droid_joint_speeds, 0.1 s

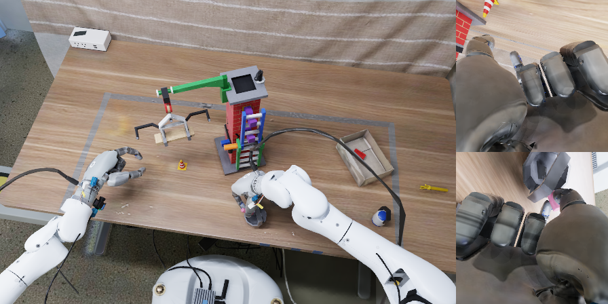R joints -16 -56 -62 -123 -28 -15 56, 410 -69 61, -28 -19 -94, -84 -43 33, 9, tips -44 -153 230, -43 -169 230, -20 -143 134, 1 -143 131, 21 -149 124. L joints 83 58 4 -113 -1 4 15, 503 254 110, 35 -62 -71, 89 46 4, 29, tips -66 146 219, -65 183 219, -32 149 122, -11 151 120, 9 156 112. Camera 32 -62 1116, 47 6 -88, 12 -99 0

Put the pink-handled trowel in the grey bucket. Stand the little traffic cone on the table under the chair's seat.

[-0.01, -0.02, 0.00, 0.00, 0.00, 0.01, -0.02, 1.00, 0.000, 0.000, 0.000, 0.000, 0.000, 0.000, 0.000, 0.000, 0.000, 0.000, 0.000, 0.000, 0.000, 0.000, 0.000, 0.49, -0.12, -0.41, -0.29, -0.12, 0.14, 0.21, 0.66, 0.000, 0.000, 0.000, 0.000, 0.000, 0.000, 0.000, 0.000, 0.000, 0.000, 0.000, 0.000, 0.000, 0.000, 0.000]
